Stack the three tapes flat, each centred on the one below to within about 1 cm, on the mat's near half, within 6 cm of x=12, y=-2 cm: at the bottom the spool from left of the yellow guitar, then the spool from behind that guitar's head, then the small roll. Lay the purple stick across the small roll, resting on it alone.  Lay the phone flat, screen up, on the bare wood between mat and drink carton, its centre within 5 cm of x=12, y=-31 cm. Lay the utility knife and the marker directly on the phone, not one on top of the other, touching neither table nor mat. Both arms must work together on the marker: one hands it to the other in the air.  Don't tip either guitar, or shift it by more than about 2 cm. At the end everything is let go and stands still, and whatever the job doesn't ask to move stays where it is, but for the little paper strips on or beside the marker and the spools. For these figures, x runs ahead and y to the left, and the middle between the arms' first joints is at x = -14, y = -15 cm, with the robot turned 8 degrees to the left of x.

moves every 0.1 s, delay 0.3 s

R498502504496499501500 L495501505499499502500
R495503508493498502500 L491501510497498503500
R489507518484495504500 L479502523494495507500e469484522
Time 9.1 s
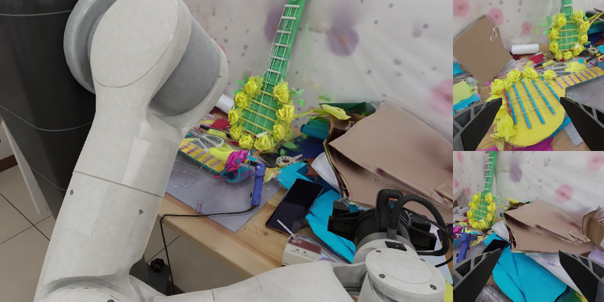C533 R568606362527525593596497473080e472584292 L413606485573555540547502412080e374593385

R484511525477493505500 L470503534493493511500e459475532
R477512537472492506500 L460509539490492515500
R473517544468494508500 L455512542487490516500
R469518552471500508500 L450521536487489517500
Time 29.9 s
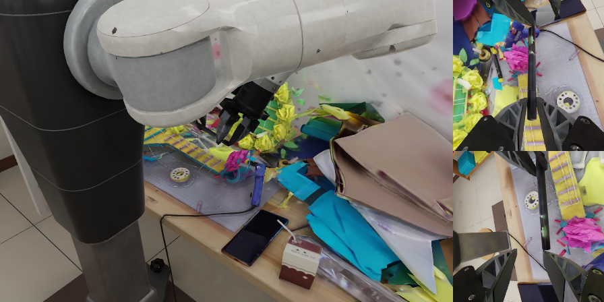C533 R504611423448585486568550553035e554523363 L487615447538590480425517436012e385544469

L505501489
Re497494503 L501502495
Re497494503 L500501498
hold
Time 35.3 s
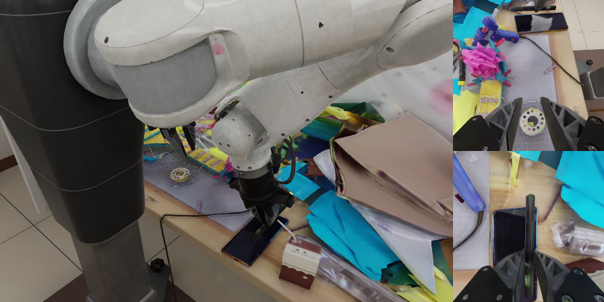C533 R525641384523597507579486441011e557521351 L478624433536588468434500425025e379549466

hold
hold
R500506499500498500490
R500512498
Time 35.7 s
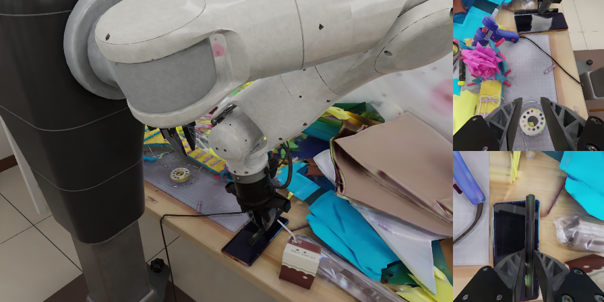C533 R524642383522597506579486441011e557523352 L478624433536588468434500425025e379549466

R500512497
R500509497
R500505499500499501514 L500500499500502500500
R500502499500500501510 L501501497501503500500
R503495502500500500506 L503503495502507500500
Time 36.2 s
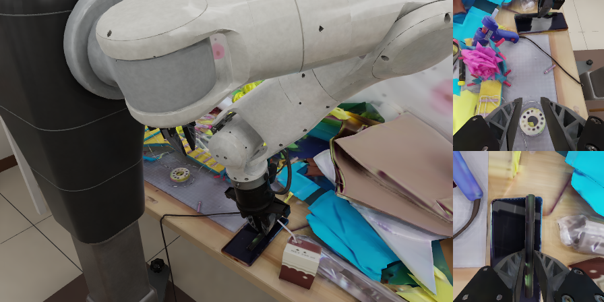C533 R524645383522597507580486442011e557525354 L478624433536588468434500425025e379549466

R505490505 L504504492503511501500
R512477515500501499530 L505506489504515501500
R517466523501503499530 L506507487505518501500
R527459536504506497517e498479477 L506508484506520502500
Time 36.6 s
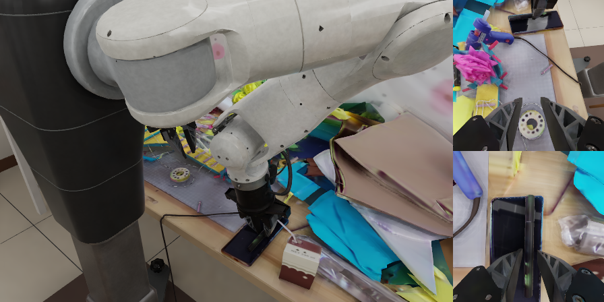C533 R524645383521597507581486443020e557524353 L478625431533588467428501430025e382550467

R533457541505509496500e497484480 L508508483506522502500
R531461548506511496500 L508509483506523502500
R527464552506512496500 L507510484506522502500
R516475558505511496500 L507511483506522503500
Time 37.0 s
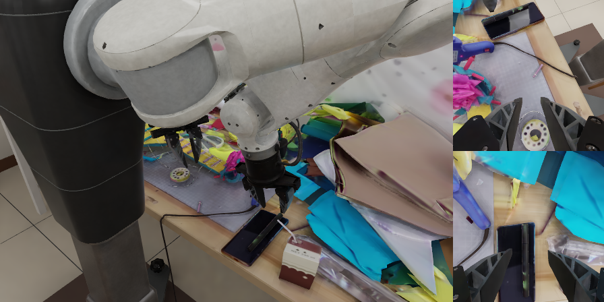C533 R531632392524597506578485439049e556517349 L481628424522591466412503452025e394551470

R507484563504510496500e496509543 L507512483507522503500
R496495564503509496500e494521551 L507515484506520502500e537507494
R489504561503509497500 L505517485505518502500e532510492
R487510559502508498500 L503520486503511501500
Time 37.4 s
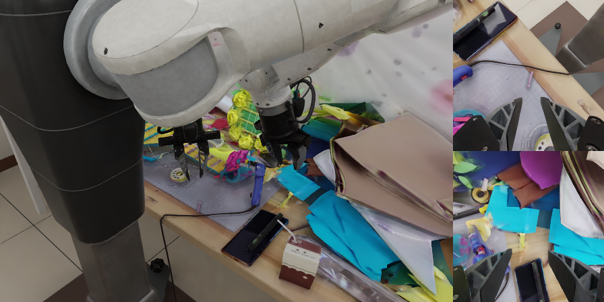C533 R539619415530595509564487425049e553513355 L484633417507595469401502483025e411551472

R489511559502508498500e482531549 L501522490502506501500
R498525544501505498500e487540534 L499517495
R504542527500503500500 L499511497
R510547511 L500505500
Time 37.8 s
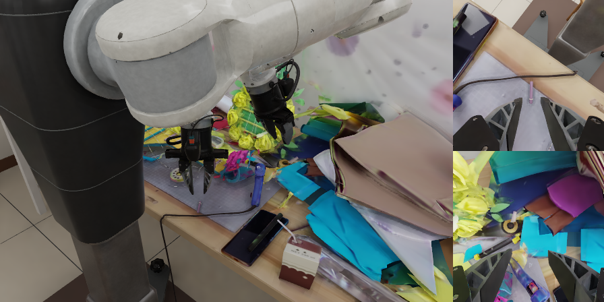C533 R537618441536593510552488416050e548521375 L486640411500597474400501504025e423554469

R513544505
R511533500e499529500
R506522499e500524497
R502513497
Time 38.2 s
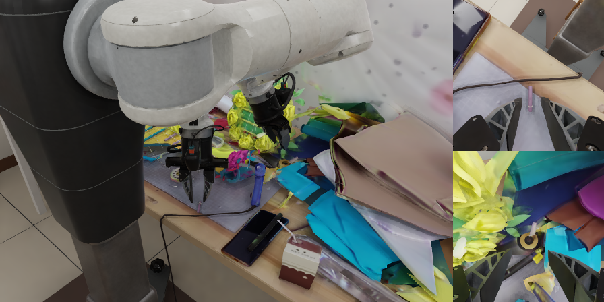C533 R540632453538592510549489413050e544534384 L486644409498597474400500506025e425556468

R502506498
hold
hold
hold
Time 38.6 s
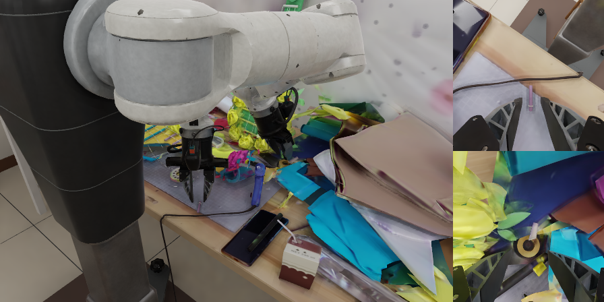C533 R542640453538592509549488413050e544542384 L486644410498597474400500506025e425556468

hold
R503506502503499501500 L500505500
R506512503505498503500 L500511500
R509517499503499503500 L499514498
R510518499 L499514496
R506512499 L499509496
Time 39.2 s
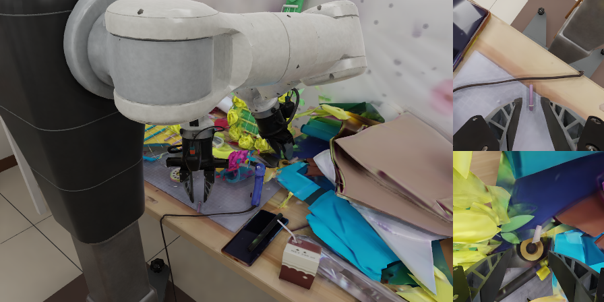C533 R543641454536592513550492414050e544542384 L486645410498597475400500506025e426556468

R501506499 L499504498
R499503500500500500474 L499502499499500500474
R500502500500500500474 L499502499499500500474
R500501500500500500486 L500502500500499500488
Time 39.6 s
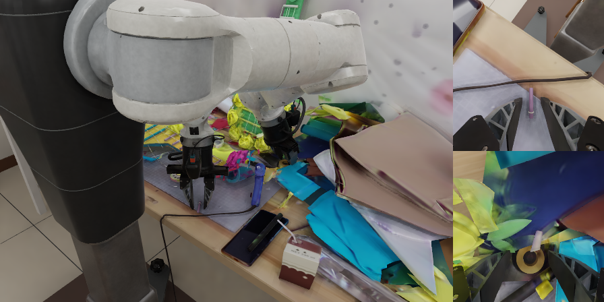C533 R546646454534593514551495414050e544545382 L486649409498597475400500506026e426559467

R500501499500500500488 L500502501
R500501499500500500488 L500502501
R500501499500500500488
hold
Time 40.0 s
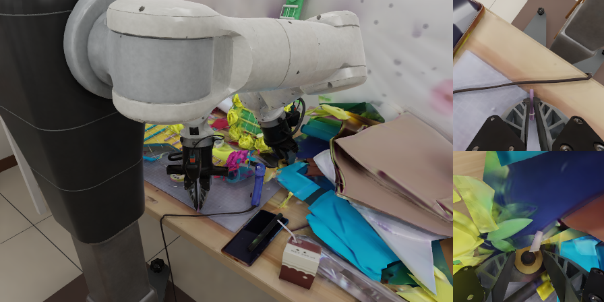C533 R545647455534593515551495414036e544545382 L486649408498597474400500506004e426559467

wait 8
R499494498 L500495503
R498488496 L500489504
R497470494500499500490 L498473511
R497455492501498499490 L496462517500498499497
R493446489502489499490 L485469530500494498497
R489444484502481500490e519473462 L472479539500490499497
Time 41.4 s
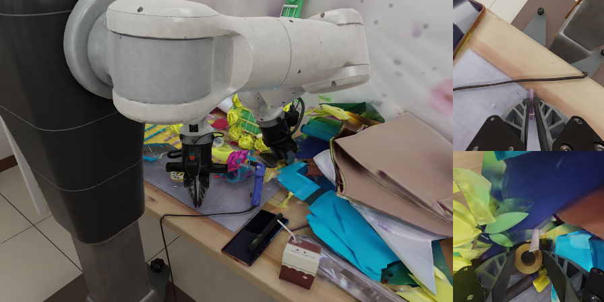C533 R544644452534593513551494414036e546543380 L485646410498597474400499506004e424557468

R481453486502475499490e516480463 L462489545500487500497e432492504
R472466488502472500490 L458494547500487500497e427495496
R458481492502469501490 L455498546499486500497
R453488497502469500490 L455498547500486500497
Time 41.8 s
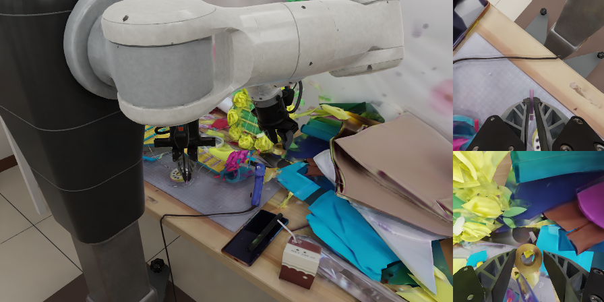C533 R538626445530593520568494427036e552533371 L476636423501597474400500495004e408549472

R445495498501468500490 L456497548500486500497
R441498500501468499490e497506510 L457497548500485500497
R439505498501471499490e495514517 L462497544500486500497
R435513496500474501490 L467497539501488499497e466493478
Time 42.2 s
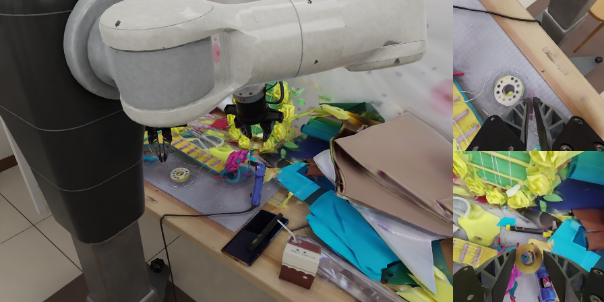C533 R520620441517593533593496465036e554530365 L457635442506597475403500476004e380545467

R436521494500480501490 L478497527501492499497e478497484
R439527493500485500490 L484500516500495501497
R446530492499491500490 L493500507
R454528493500496501490e479535526 L498499502
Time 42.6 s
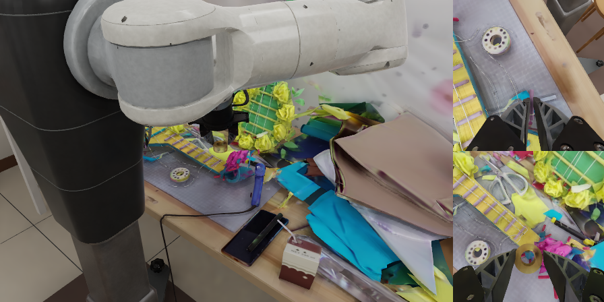C533 R496623440503593538600495503036e551534372 L442634458511597477409501460004e364541458

R468520495e485529515
R478514496
R491505501
R497500502
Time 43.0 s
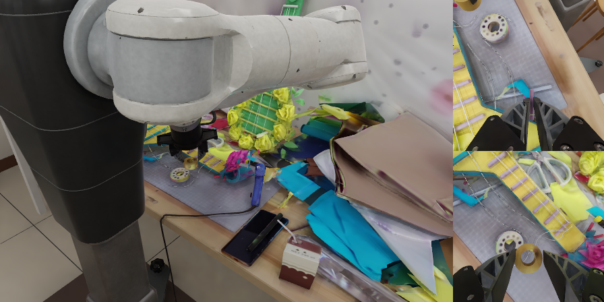C533 R478635436499593538599495513036e544544383 L439634461511597477410500457004e362540456

R500498504
R500498504
R500498503
R500498502
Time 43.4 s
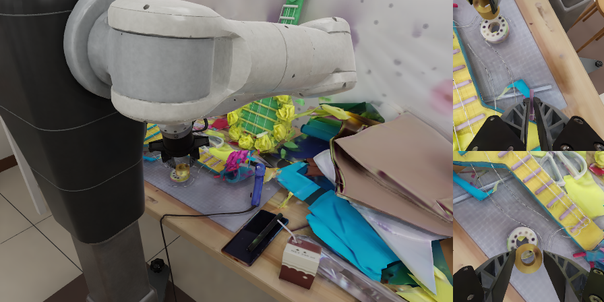C533 R474637435498593537599496514036e542548385 L439634461511597477410500457004e362540456

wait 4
R497504504
R494508509
R492513509
R491515508
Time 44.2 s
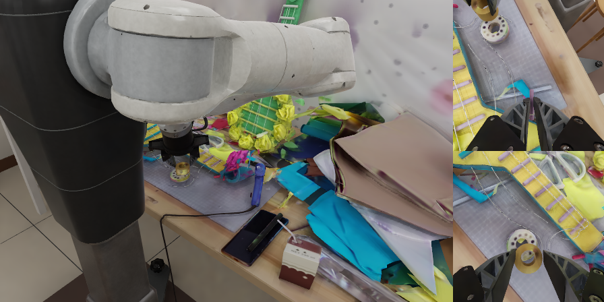C533 R474637436499593538599496513036e541548386 L439634461511597477410500457004e362540456

R494513502
R496508499
R499505498499500500514
R499503499499500500511
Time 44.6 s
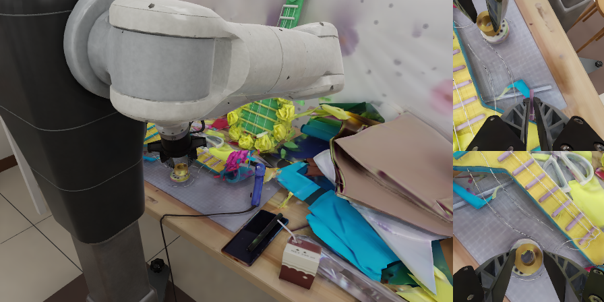C533 R471641440499592538599496513036e538551388 L439634461511597477410500457004e362540456

R499495498500500500507
R499487498
R509472501499497501476
R520461503499493501476
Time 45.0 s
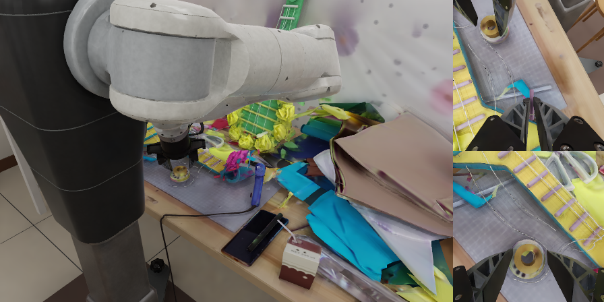C533 R471642440499593538599495513047e538551388 L439634461511597477410500457004e362540456

R542459509499488502487e532469462
R557462510498484503500e534469450
R573472511498485503500
R577478511498484503500
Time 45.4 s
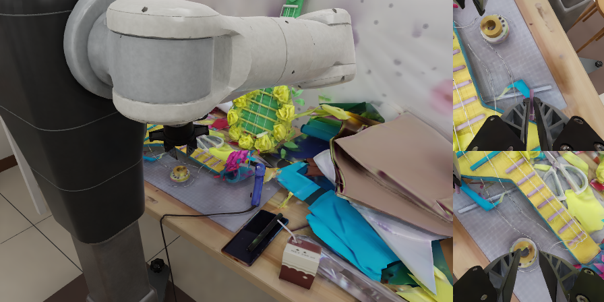C533 R474631440493593535597498523024e543544384 L439634461511597477410500457004e362540456

R580487508497484503500
R582491506496482503500e504465483
R590495504495479502500e499466496 L505499496
R598493505495476502500e495473507 L510499493
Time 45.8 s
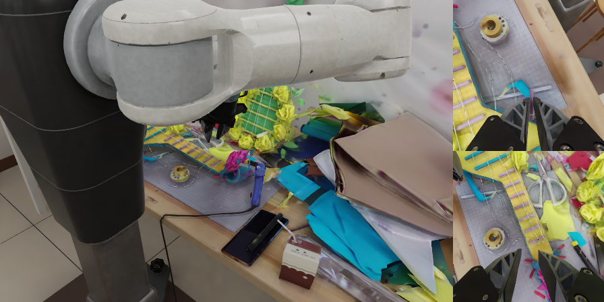C533 R497621444479593529587505548023e553534368 L439634461511597477410500457004e362540456

R593499504495477501500e493488517 L524497483500501499497
R585506501495478500500e490502526 L534496475500502499497
R551524502496486500500 L546498467500503499497
R513541505497494500500 L552502463500503499497
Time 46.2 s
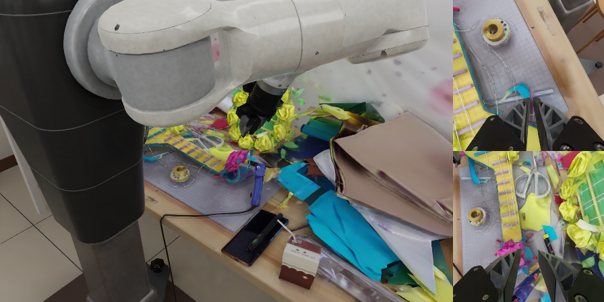C533 R521620448467592519573512568023e553527367 L442634459511597477410499456004e364541458

R486551502497497501500 L547506465499503499497
R481551501 L539509470e540528509
R483538499 L527508481e527523503
R488525498e496521504 L517506486
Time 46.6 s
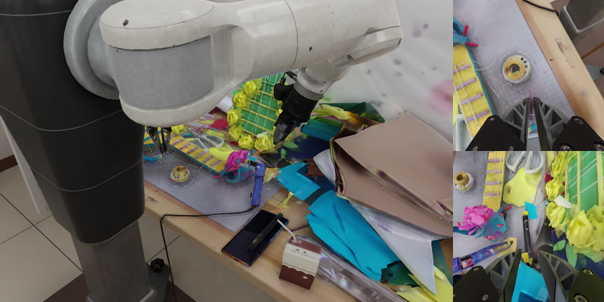C533 R538629451464593510560514579023e550532375 L460634446511597476409500459004e378547465

R495512499e499513500 L508503496
R497507497 L503501499
R500503497
R500501498
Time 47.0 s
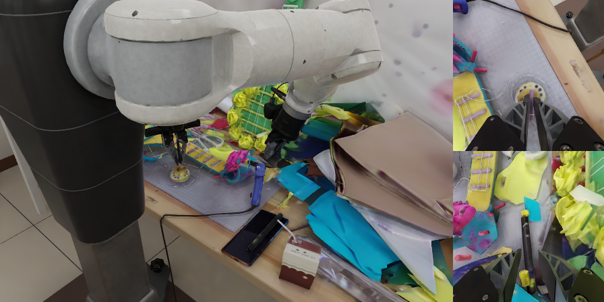C533 R533641452464593509559515579023e547540379 L470636439510596475409499460004e388554468

R500501498
R500501498
R500501498
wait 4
R499505500500502500500 L500505500
R497510500500505500500 L501509500
R494513500500504500500 L499511500
R493514500 L499511500
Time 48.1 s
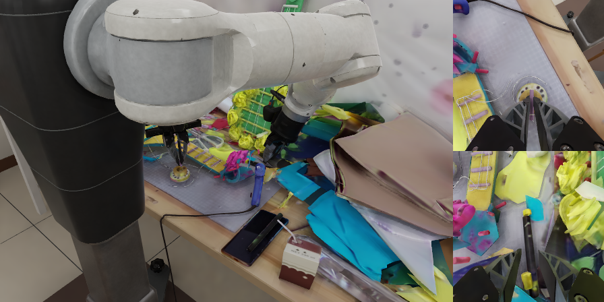C533 R533643451464593509560515579023e547542379 L471637439511596476409500459004e389555468

R495510501 L499508500
R496504502 L499505500
R498501502500500501477 L499503500500501500514
R499500502500500501477 L499502500500501500511
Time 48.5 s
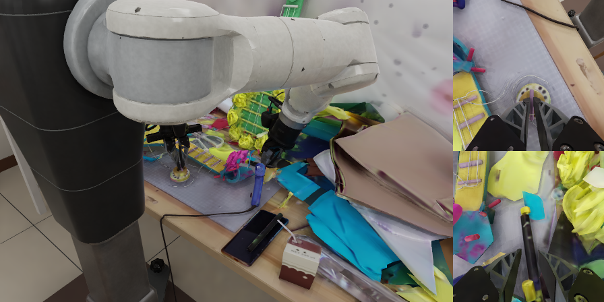C533 R531648451465593510563515576023e547544379 L471640439511596476409500459004e389556468

R499500502501500500487 L500492500500500501507
R499500501501500500487 L500483500
R499500500500500500487 L502477501
L501477502
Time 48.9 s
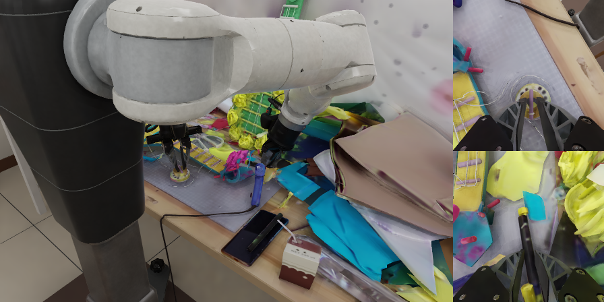C533 R531648451464593510563516576013e546545380 L470641439510596476408500460014e389556468

L501486502
L501495502
hold
hold
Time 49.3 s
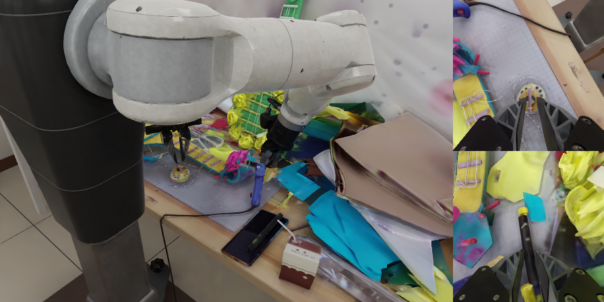C533 R531648451464593510563516576013e546545379 L471634438510596476408499460014e389554468

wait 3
R501494500
R503488500
R506471499
R508458498
R509446499
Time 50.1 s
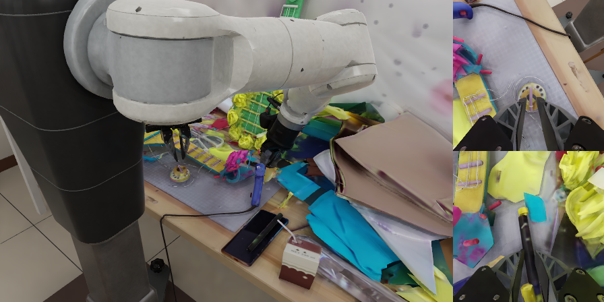C533 R531647451464593510563516576013e547543379 L471633439510597476408499460014e389553468

R511440500
R509451496502509498490e513480470
R508465490503516496490e515489460
R505483477502522495490
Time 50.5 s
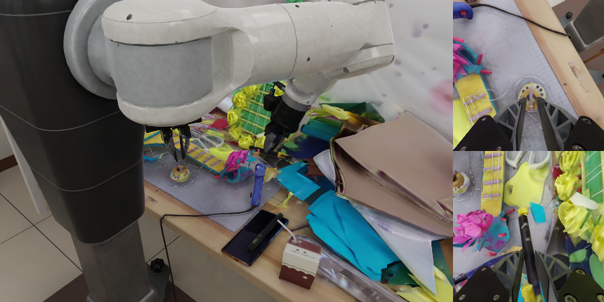C533 R532631449464593509563517576013e550535374 L471633439510597476408499460014e389553468

R504491473502527494490
R501497470502529495490
R501504468501530495490
R499508465501530496490
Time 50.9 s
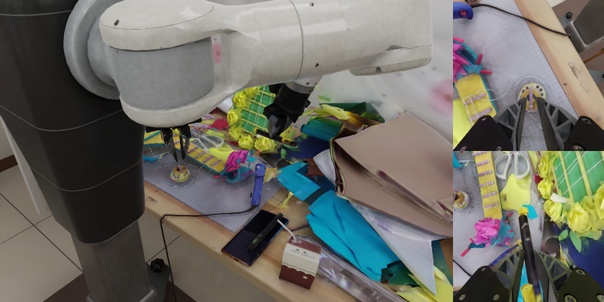C533 R535619445475595520582509557013e556531360 L471633439510597476408499460014e389553468

R498510464501532495490
R499510460500535494490e499502472
R499510457500538493490e499498478
R499509453499540491490e499501483
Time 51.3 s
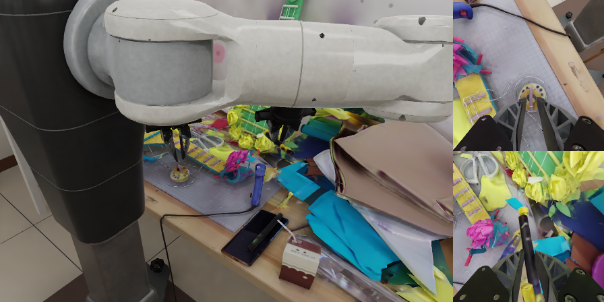C533 R536619435493595530598501521013e558538344 L471633439510597476408499460014e389553468

R497509452499540492490
R488516450499536494490
R482520453500530494490
R472527454500522496490
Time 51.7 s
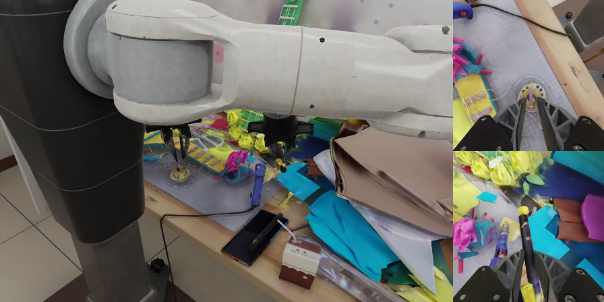C533 R537622422518594530596491472013e558540337 L471633439510597476408499460014e389553468

R463533455499514498490
R464532460499509500490
R467529467499505501490
R478521478
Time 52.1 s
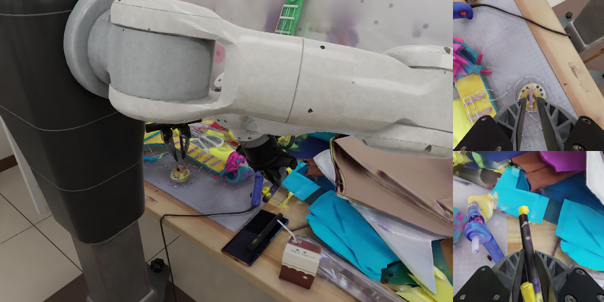C533 R531630403538591520574483435013e557546337 L471633439510597476408499460014e389553468

R485514487
R494506495
R497503498e501498506
Re501497506
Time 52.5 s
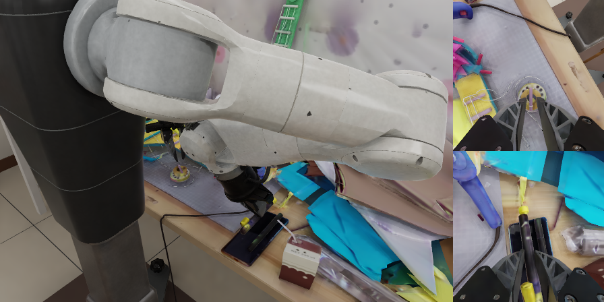C533 R521640391539591516569483430013e556554339 L471633439510597476408499460014e389553468

R502498504
R502499503
R501499502
hold
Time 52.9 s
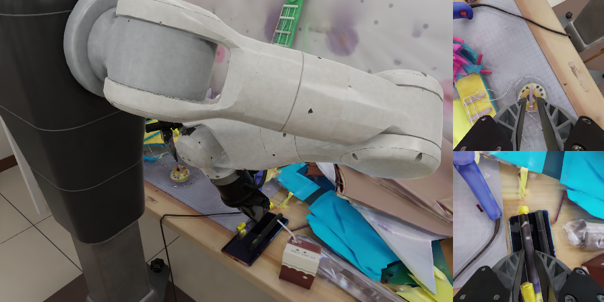C533 R519642390539591516570482430013e556554340 L471633439510597476408499460014e389553468

hold
R501503501
R501507500500501500490
R500510499
R499511499
